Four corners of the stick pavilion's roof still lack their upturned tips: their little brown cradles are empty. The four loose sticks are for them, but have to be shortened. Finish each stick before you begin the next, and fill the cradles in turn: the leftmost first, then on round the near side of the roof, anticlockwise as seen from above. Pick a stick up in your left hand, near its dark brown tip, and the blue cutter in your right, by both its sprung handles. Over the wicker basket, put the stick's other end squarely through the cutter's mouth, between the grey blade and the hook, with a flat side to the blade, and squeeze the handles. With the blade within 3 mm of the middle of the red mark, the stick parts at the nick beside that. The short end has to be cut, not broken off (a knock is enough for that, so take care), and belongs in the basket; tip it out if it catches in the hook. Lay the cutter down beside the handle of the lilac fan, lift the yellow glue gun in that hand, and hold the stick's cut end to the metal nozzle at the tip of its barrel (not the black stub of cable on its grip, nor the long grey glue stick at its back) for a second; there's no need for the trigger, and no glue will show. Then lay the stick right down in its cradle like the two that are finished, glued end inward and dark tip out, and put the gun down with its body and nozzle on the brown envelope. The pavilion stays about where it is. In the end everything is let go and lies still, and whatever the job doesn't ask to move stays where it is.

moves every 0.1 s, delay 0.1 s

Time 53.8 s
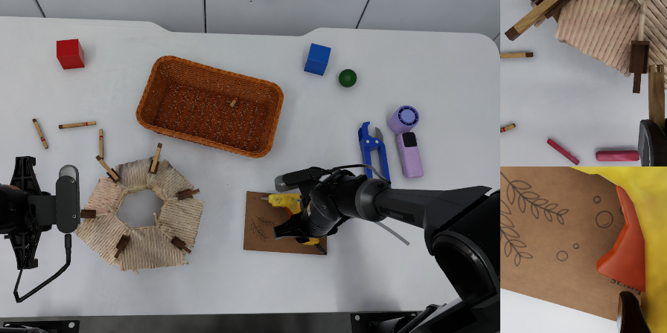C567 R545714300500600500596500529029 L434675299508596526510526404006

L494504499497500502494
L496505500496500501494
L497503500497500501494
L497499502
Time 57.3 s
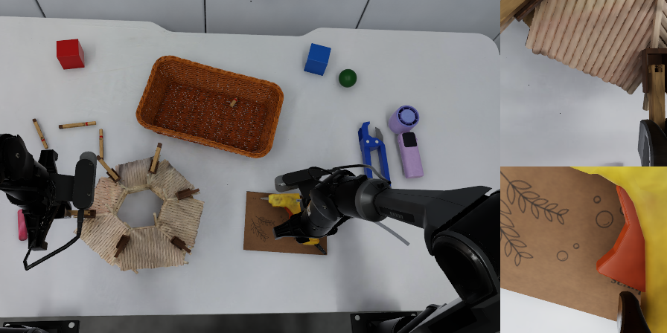C567 R545714300500600500596500529029 L435686302509600501507500400006

L504503500
L503503500
L502502499
L502502499
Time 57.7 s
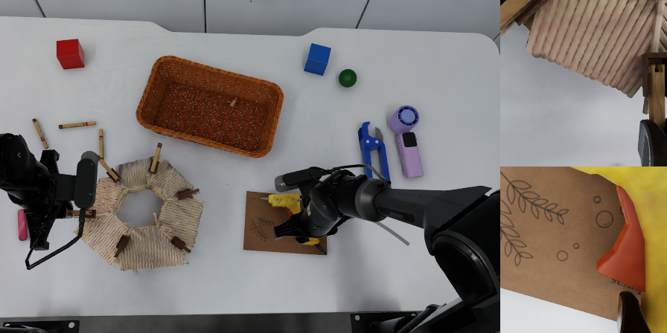C567 R545714300500600500596500529029 L435686302509600500507500400006

L501502499
L501502499499500499516
L501502499499500499516
L501502499499500499512
hold
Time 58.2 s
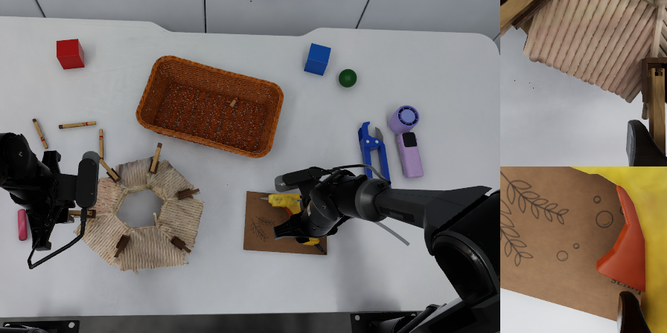C567 R545714300500600500596500529029 L436686302510599499508498400021

hold
hold
hold
R500502501 L499496500
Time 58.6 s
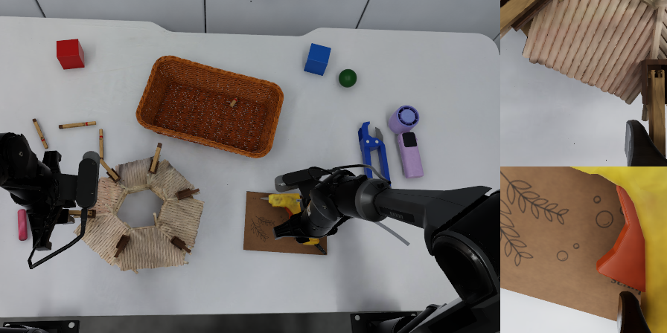C567 R545714300500600500596500529029 L436686302510599499508498400022

R500503500 L500493500
R500506500 L499485500
R500509500 L497479501
R500510500 L496477499
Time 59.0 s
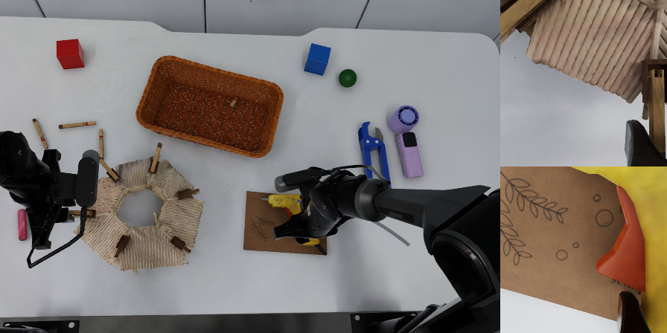C567 R545715299500600499596500529029 L436684303511599500507499400022

R499508502 L496480499
R499508503 L495483498
R499508503 L495486499
R499508502 L494487499
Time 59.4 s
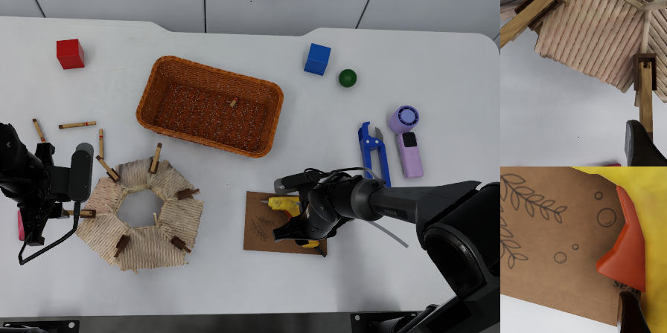C567 R545717299500600499596500529029 L435679303512599499508499400022

R500508502 L494487499
R500507502 L494488499
R500507503 L495491499
R500507503 L496494499
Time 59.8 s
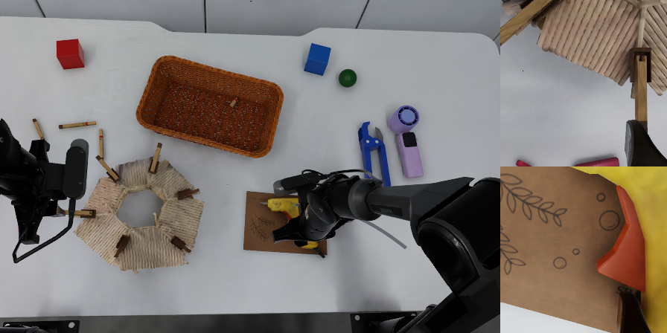C567 R545719299500600499596500529029 L435677303512599499508498400022

R500505503 L497495499
R500505503 L497495499
R500505502 L497496499
R500505502 L498498499
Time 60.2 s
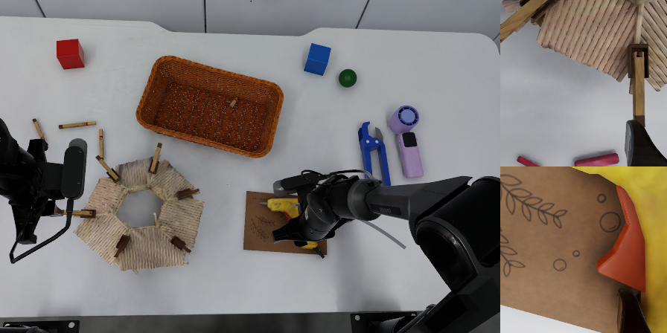C567 R545719299500600499596500529029 L434676302511599500508499400022

R500504503
R500504503
R500504502
R500504502
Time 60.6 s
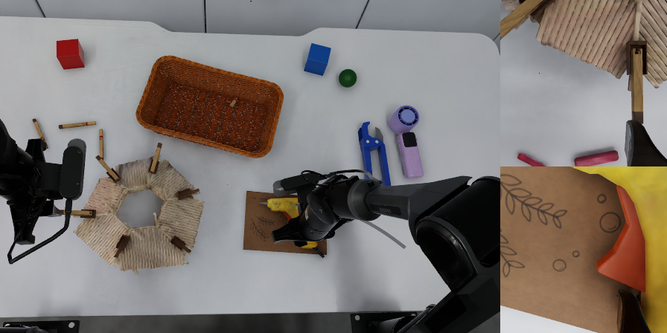C567 R545719299500600499596500529029 L434676302510599500508499400022

R500504502501501500522 L499499505
R500504502501501500522 L497499509501499499500
R500498502501500500517 L493499520502497498500
R501490500 L490501528501495497500
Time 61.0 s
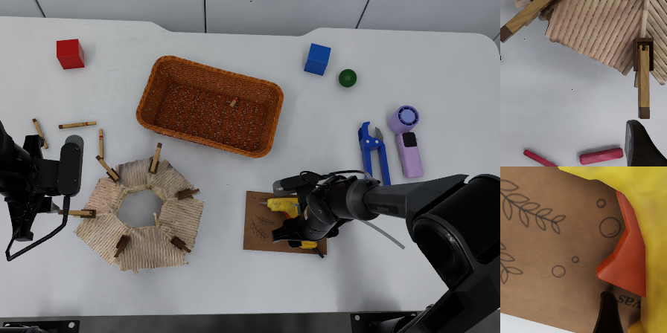C567 R545720299500600500596500528050 L432674305510599502509501400022

R503480502502500500500 L488504536501494496500
R504471505 L488506540501495495500
R505474503502501500500 L492506533501496495500
R510475510505502500500 L492509534501496495500
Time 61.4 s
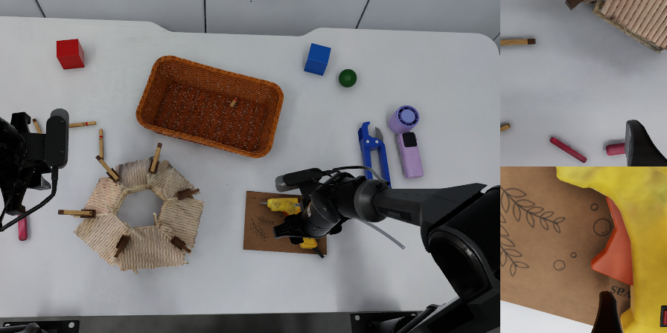C567 R545714301499600503596500527050 L427675316513599504514502401022

R514475518508503501500 L491512536501496495500
R514478517508502500500 L492512532501497496500
R519483521510503500500 L492515532501498496505
R525486526512504500500 L492518534501498495505
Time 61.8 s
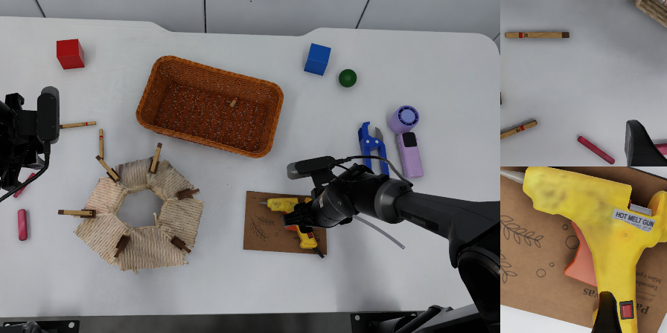C567 R549708307498599512597499524050 L423678326516599504516502401024

R525489525512504500500 L492517532501498495500
R525489527514504501505 L492519531501498496500
R527489529515505501505 L492521532501498496500
R527490528515505501500 L493521530501498496500
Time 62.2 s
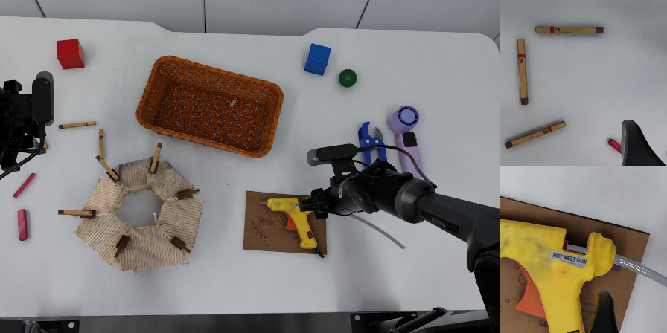C567 R558706316498597525598497518054 L419683336520598505517501402026

R529490527515504501500 L493523530501498496500
R532491527515504500500 L493525530502499496500
R532491526514504500500 L493525528502499496500
R534492524514504501506 L493526528502499496500
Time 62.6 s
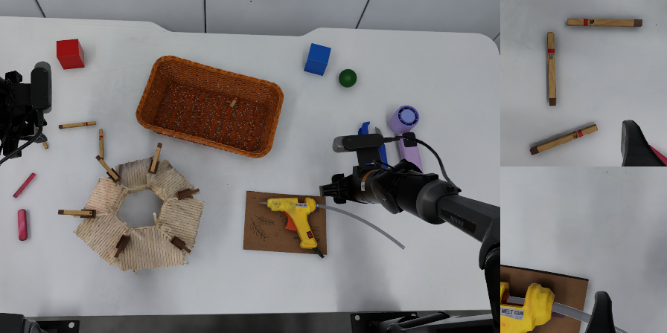C567 R568705325500592539599496511054 L415690344523597506518502402026

R534494521513503501506 L493526527501499496500
R532496518512502501500 L494525526502499497500
R521498512508501500500 L497519518501499497500
R518500509506500501500 L498517515501499497500
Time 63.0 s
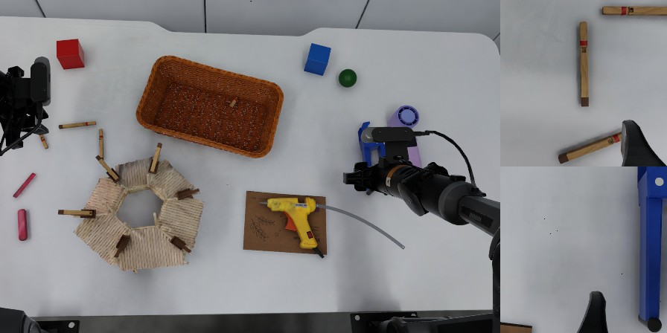C567 R578704331500587550600497505060 L412696351525597507517502402026

R517502507505500501500 L498516514501498498500
R517502506505500501500 L498515513
R514501505504500501500 L499514511501499498500
R511501504503500501500 L499512510
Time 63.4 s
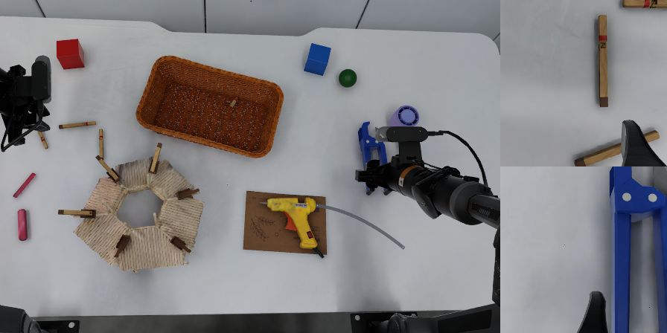C567 R585705334500584555600498504060 L411701355526596507517503402026

R508500504 L500511509
R507500503502500501500 L500510508
R507500503503500501500 L501510508501498498500
R508500504503500501500 L500510508501498498500
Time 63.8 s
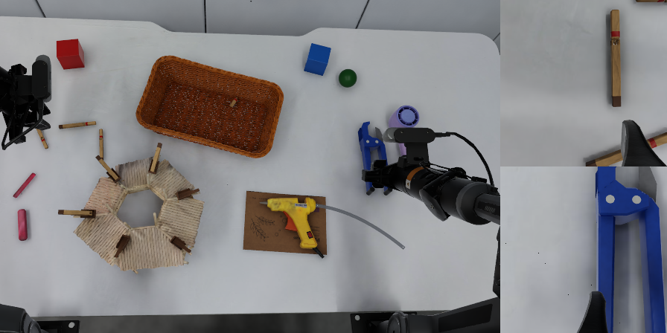C567 R587706334499583555600499503060 L410702356527596508517503402026

R507500504503500501500 L500510507
R504500502 L501508506
R501499502 L502506504
L502505503
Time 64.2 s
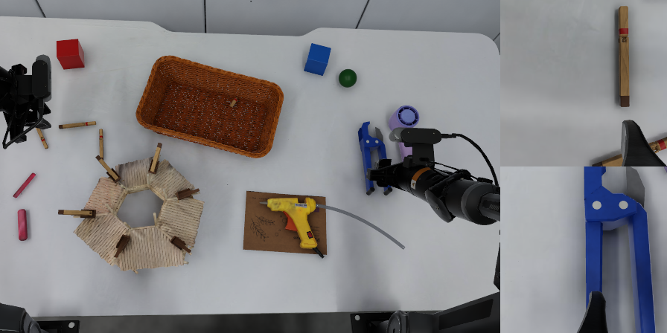C567 R589706335498582557600501502060 L410704358527596508517503402026

L502505503
L502505503
L502504502
L501503501
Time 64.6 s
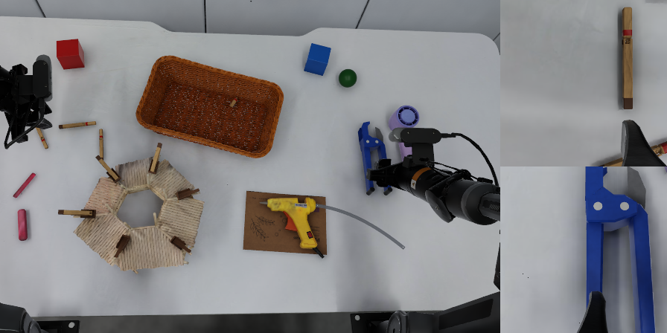C567 R589706336498582558600500503060 L410705358528596509519503402026

hold
hold
hold
hold
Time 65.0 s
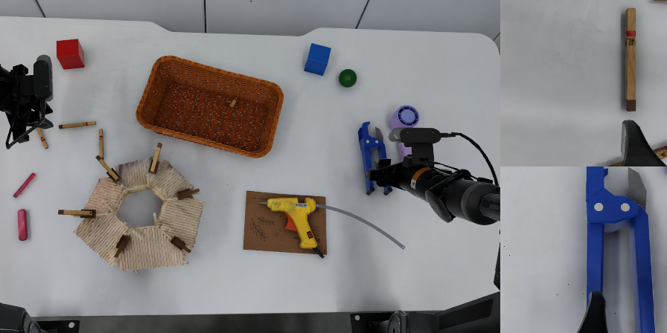C567 R589706336498582558600500503060 L410705359528596509519504402026

R498504506 L504505501499500498500
R496508512 L507510503498501497500
R494515521 L511516505497501497500
R492516527 L513518505496501496500
R492515527502500500500 L513517504496501496500
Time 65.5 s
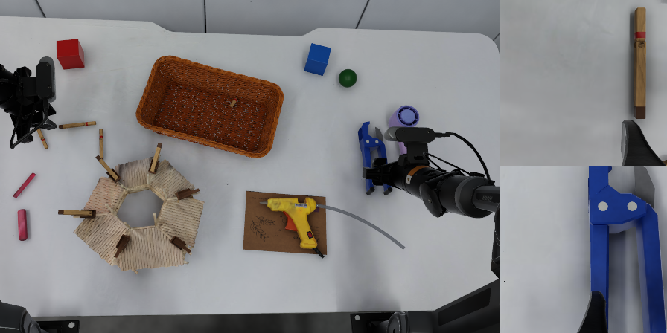C567 R588711339498583556600501502060 L411710360530595508519502402026

R495509520 L512511501496502497500
R497509516 L510507500497501498500
R497509514 L508506499
R497509513 L508505499
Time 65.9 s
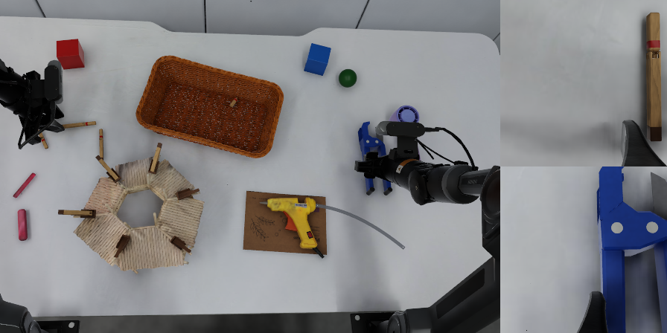C567 R586716343499583556600501501060 L413714361533594505519499402026

R497507512 L507505499
R498506511 L506505500
R498504510 L505504501
R498504510 L505504501
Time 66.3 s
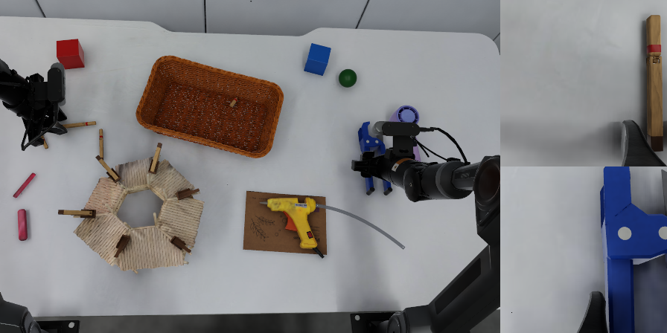C567 R586719345499583556600501501060 L414716361533594504519498402026

R498504510 L505504501
R497504509 L505503501
R497502508 L505502501
R498500507 L504502501
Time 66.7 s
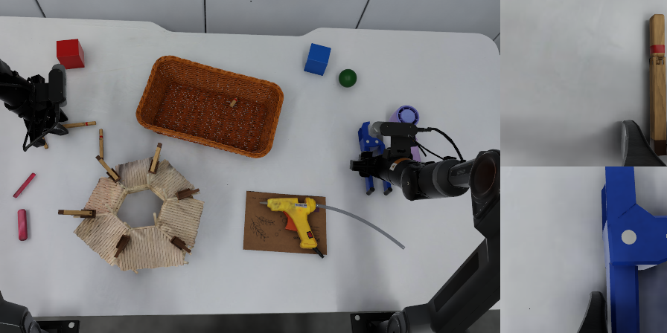C567 R586721346499583556600501501060 L414717361533594504519498402026

R498498507 L504502500
R498498506 L504502500
R498498506 L504502500
R498498506 L504502500
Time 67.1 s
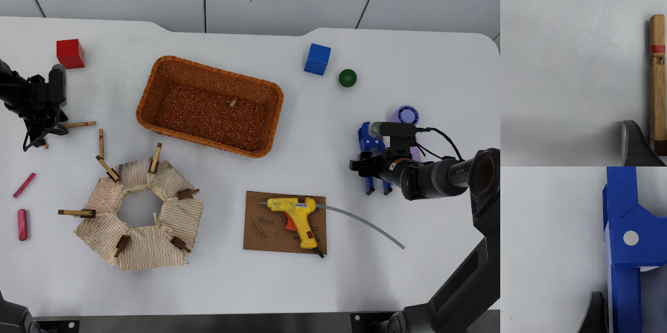C567 R586721346499582557600501501060 L414717361533594504519498402026

R498498505 L504502500
R499499503 L503502500
L502502499
L501502499
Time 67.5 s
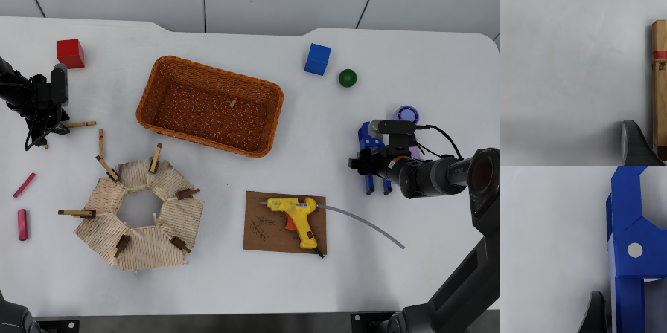C567 R586721347498582558600501502060 L415717361533594505518498402026

L501502499
R500500500500501500482 L501501499499500500474
R500499500500501500482 L501502499499500500474
R500499500500500500492 L500502497499500499488
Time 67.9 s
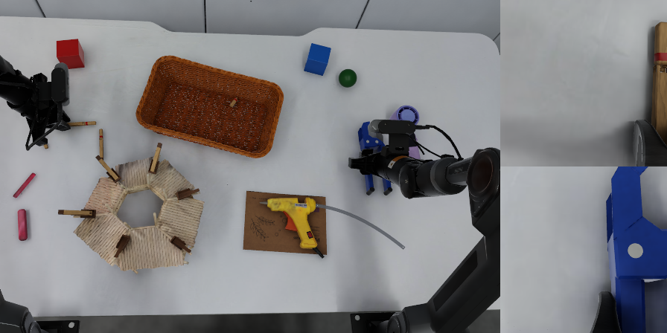C567 R585721348498582558600501502047 L415717362533594505518499402009

L499501497499500500494
L499501497499500500494
L499501497499500499494
R500494499 L499495497500500500494
R500487498 L498489498501500501494
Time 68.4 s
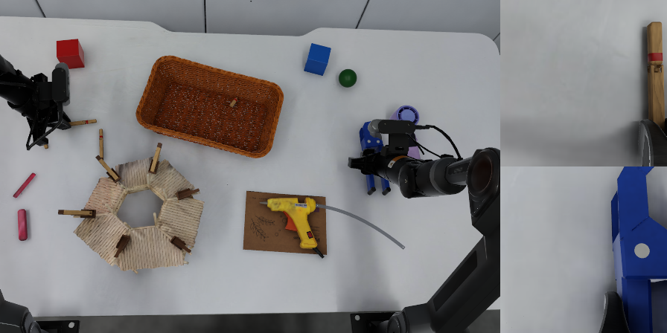C567 R585721348498582558600501502044 L415717362533594505518499402006

R499475497 L500477497501498502494
R497465496500498499500 L502466498502496503494
R490463499502494499500 L508458500501490502494
R483465503503489498500 L514455502501486501494
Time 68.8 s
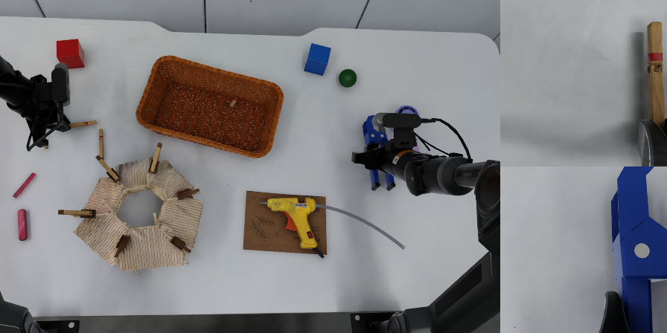C567 R585713348498581559600500503044 L416713360533594505522497402006

R475474510505484498500 L521461501498481499494
R470481516507481497500 L526467500496479497494
R466484520509479497500 L528470500495477496494
R463483523511478498500 L530470500494476494494
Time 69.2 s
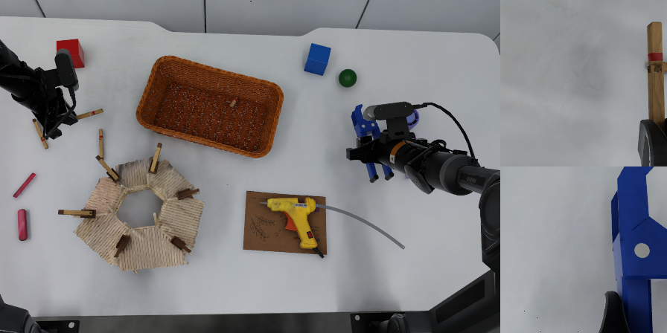C567 R576705352488577562597497523044 L425704359533594506544490411006

R460485522511477498500 L531470501494476494494
R459487521511476498500 L531469501495476494494
R458488518510476499500 L532469500494476494494
R457488517510477499500 L532469501494476493494
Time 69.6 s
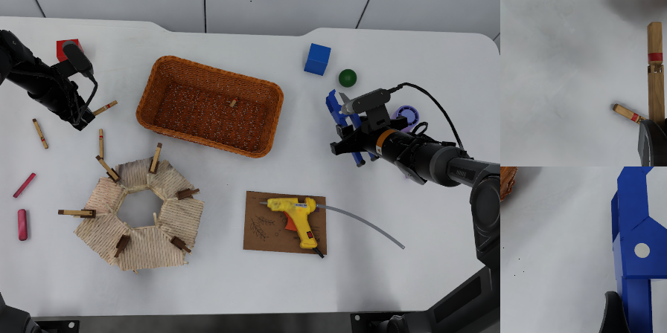C567 R564701359472570566588492546044 L435699359537593506564478427006

R456488515510477499500 L531469502494476493494
R456488514511477499500 L531469501494477493494
R456488512511476500500 L532469501493477493494
R456488511511476500500 L532468501493477493494
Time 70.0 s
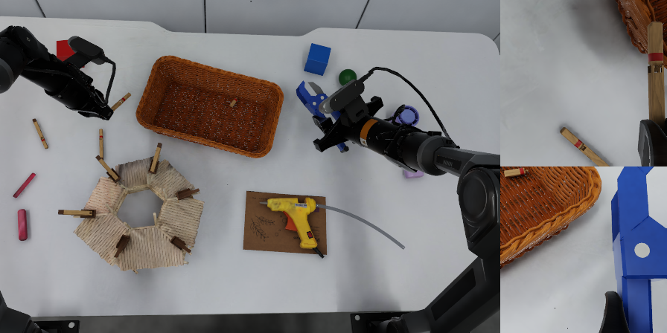C567 R550698364456563564574485565044 L445693359542590506579467448006

R455488509510476500500 L532468500493477492494
R455488507510476500500 L532468500493477492494
R456489505510476500500 L532468500492477492494
R456490503510477500500 L533468501492478492494
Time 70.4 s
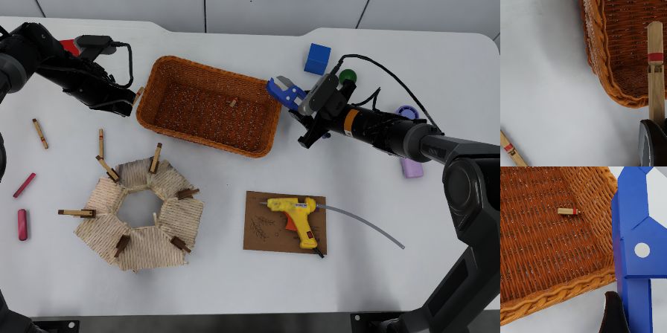C567 R536695367440557557555477581044 L455688358548588507586455475006

R456490501511477500500 L533468501492478492494
R457490500511477501500 L533468501492478492494
R461491499510478501500 L532467501491478492494
R465492498509480501500 L532467501491478491494
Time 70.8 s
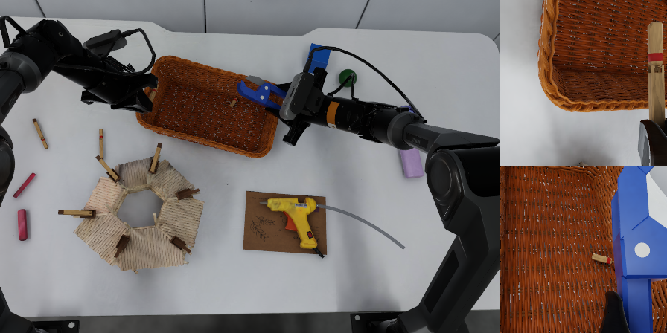C567 R523693368427551546533468589044 L466683357553585507585447502006

R474494498506485500500 L533466501491479491494
R481495498505490500500 L533465502491479491494
R489496499503494501500 L533464502491480491494
R494497499502497501500 L533463503491480490494
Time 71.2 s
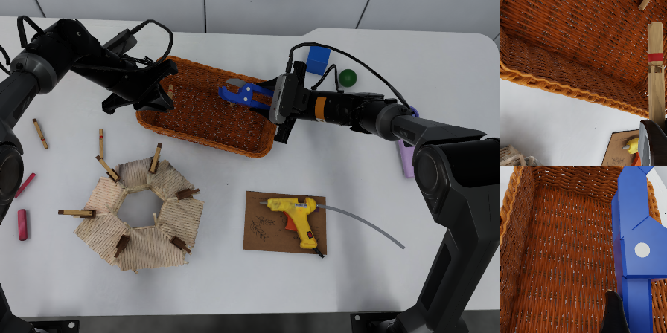C567 R516692367422549539521463590044 L476678356558581506576443530006

R497497500 L533463503490480490494
R498497500 L534463502490480490494
R498497500 L534463501489481490494
R498497500 L534462501489481490494
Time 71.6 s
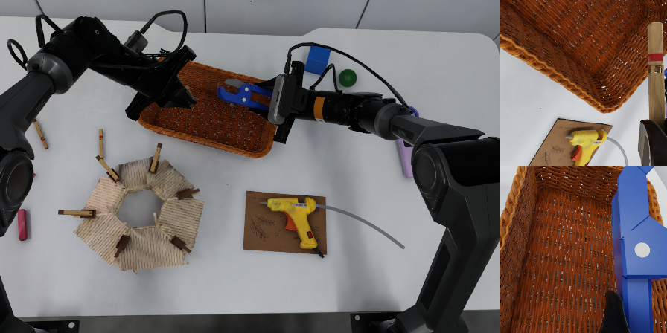C567 R516692367421549538521462590044 L485674355563577506564444553006

R498497500 L533462502489481490494
R498498500 L533462501488482490494
L532462501488483490494
L530464502489484491494
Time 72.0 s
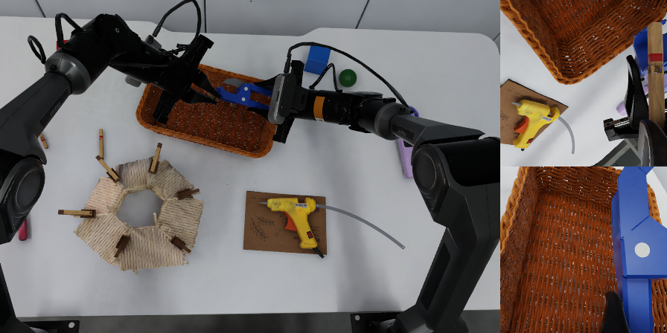C567 R515691367421548538520462590044 L497667355569572507544451575006

L523471501492488492494
L519476502493489493494
L517480503494491494494
L516481505495491494494
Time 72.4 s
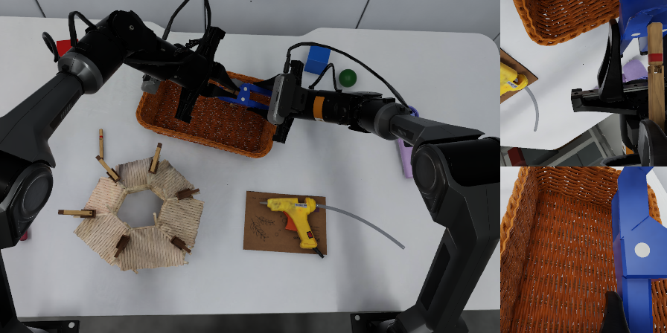C567 R515691367421548538520462590044 L504663354572569507531459586006

L511483506498493495494
L508487507499495496494
L506489509500495496494
L505490509500495496494
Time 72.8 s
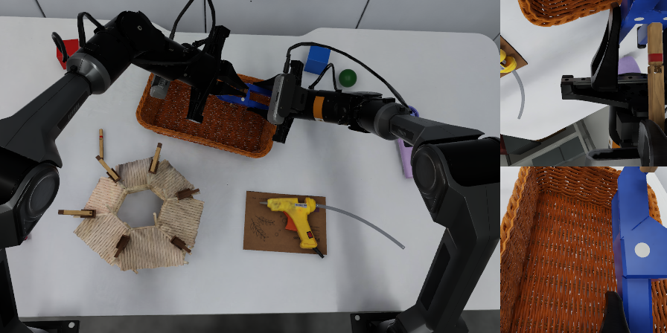C567 R515691367421548538520462590044 L507663354574567507525464590006

L503491509501496497494
L501492509502498497494
L500491509503498498494
L500489508504498498494
